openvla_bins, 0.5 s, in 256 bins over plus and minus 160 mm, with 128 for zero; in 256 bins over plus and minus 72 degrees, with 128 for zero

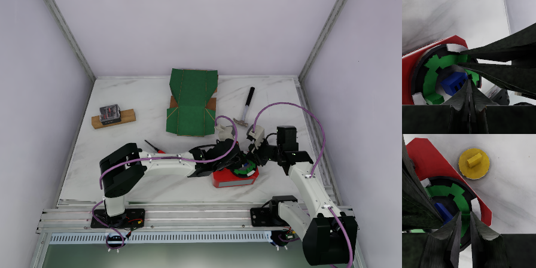R 190 85 932, -67 -8 74, 58 -68 45, 13. L 169 100 907, 68 -17 72, 71 -10 -70, 0. Camera 960, 0 -51 -86

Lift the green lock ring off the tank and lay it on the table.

128 124 120 128 128 128 0 135 107 94 129 134 125 0
